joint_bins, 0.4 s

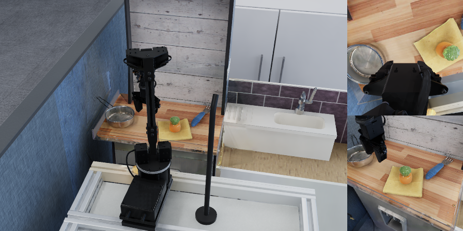R joints 22 5 31 -3 48 37, 266 103 74, 6 0 -100, -23 -97 -1, 44. Camera -850 -272 895, 79 20 -58, 25 -97 0

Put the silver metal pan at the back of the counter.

143 143 115 128 130 145 230
